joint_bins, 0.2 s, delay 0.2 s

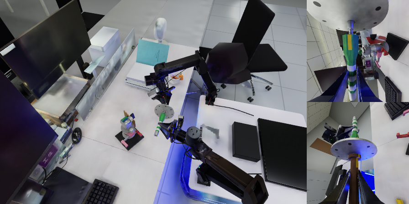R joints 28 117 108 -79 -72 -42, 282 23 223, -44 84 -31, 69 10 -71, 18. L joints -36 39 20 20 -19 102, 283 174 249, 95 -30 -4, 1 17 -99, 18. Camera 201 627 1023, 16 -60 -79, -97 -26 0

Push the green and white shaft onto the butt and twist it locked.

129 128 128 130 126 129 0 117 136 128 135 121 129 0
